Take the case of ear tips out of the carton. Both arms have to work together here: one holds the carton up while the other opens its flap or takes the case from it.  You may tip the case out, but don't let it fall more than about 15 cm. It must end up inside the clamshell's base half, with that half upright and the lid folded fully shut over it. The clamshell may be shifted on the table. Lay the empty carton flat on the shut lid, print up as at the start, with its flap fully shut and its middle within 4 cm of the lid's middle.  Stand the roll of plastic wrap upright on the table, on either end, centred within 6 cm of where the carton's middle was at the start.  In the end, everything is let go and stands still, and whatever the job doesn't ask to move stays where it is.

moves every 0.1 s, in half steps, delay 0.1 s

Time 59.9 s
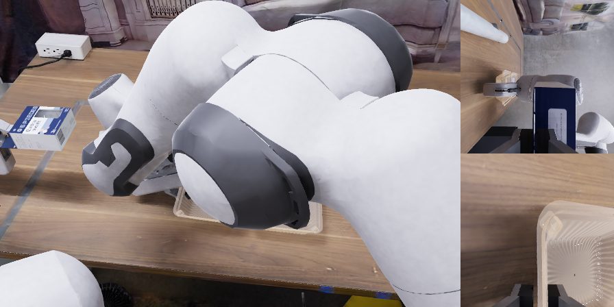C544 R484674394542591494590458488002e518556319 L408635400600500490500400499003e404555340

R506500497
R504496498
R502494496
R500484496501498508500
R498474496501498514500
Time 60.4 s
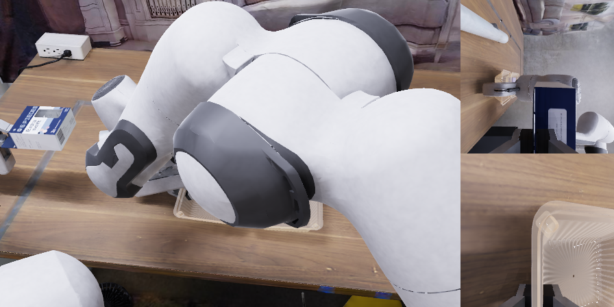C544 R484675395540591495591460489002e520554319 L408635400600500490500400499003e404554340

R497456494503498530500
R497440492504500542500
R503428488505500552500
R508420483503502558500
R514418477504500560500
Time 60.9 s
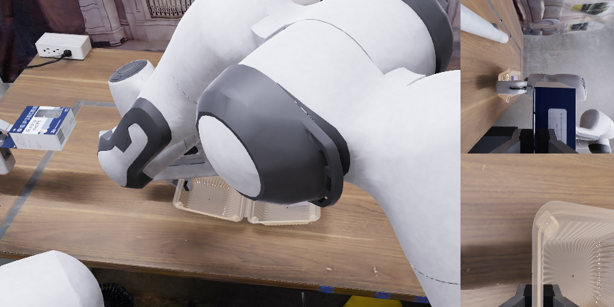C544 R483668397519598499598481489002e527547319 L408635400600500490500400499003e404554340

R518420474504500560500
R521422472505500558500
R525424470505500558500
R529428469505498558500
R533430471507498556500
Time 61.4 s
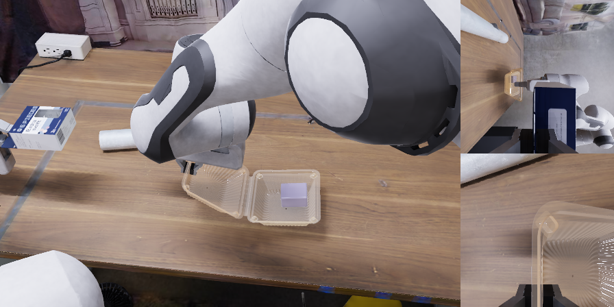C544 R486655397480598502597520488002e543534317 L408635400600500490500400499003e404554340

R538434472507498556500
R540438474507498554500
R542442474507498554500
R544444476509498553500
R546450476509498553500
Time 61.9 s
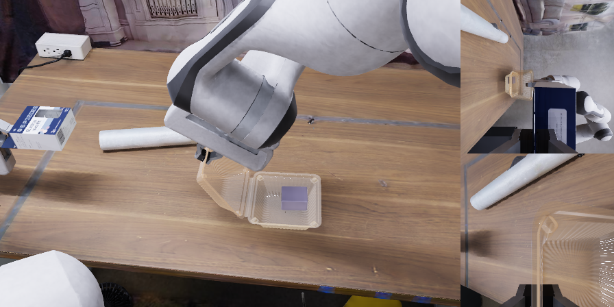C544 R493645395446584507583554489002e558527315 L408635400600500490500400500003e404554340

R546452476507496556500
R546456476507496556500
R548458477507496558500
R548462477509496557500
R548466477509496557500
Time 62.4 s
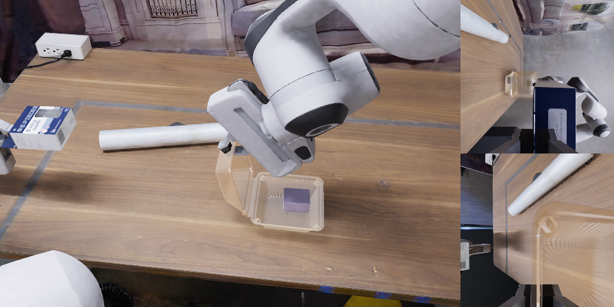C544 R505638394419557511556582492002e570524313 L408635400600500490500400500003e404554339

R550472477510496559500
R550474479510498559500
R533482485506498544500
R527488489506498540500
R519492492506498540500
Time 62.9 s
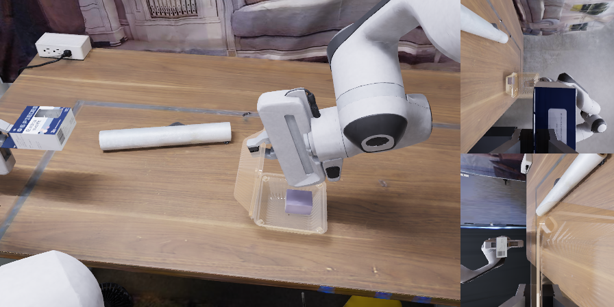C544 R515635391407533512533594496002e578525313 L408635400600500491500400500003e404554339

R517492492506498540500
R514496497503500532500
R514498499503500528500
R510496499502498526500
R508494499504498526500
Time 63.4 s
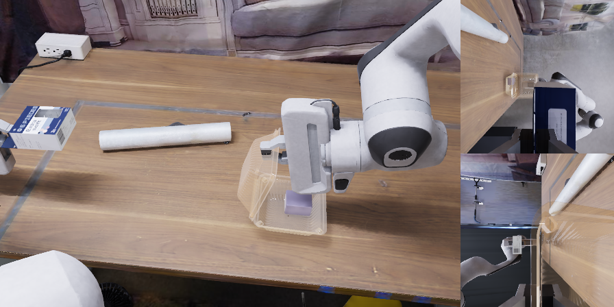C544 R519635390402516513516599498002e584528317 L408635400600500491500400500003e404554339

R510496499504498526500
R510496501504498526500
R512498501502498526500
R508496503502496522500
R502496504501496516500
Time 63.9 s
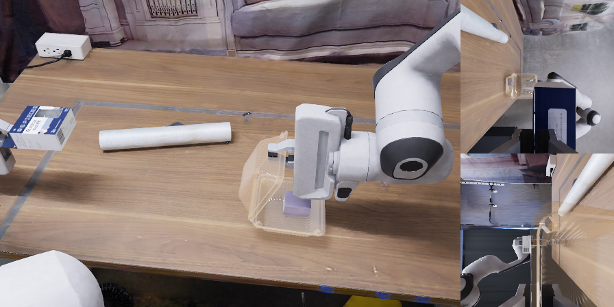C544 R522636389401507514506600499002e587530319 L408635400600500491500400500003e404554339

R499494506503496512500
R494492505503494510500
R494492505503494508500
R494492505503494508500
R494492505503494508500
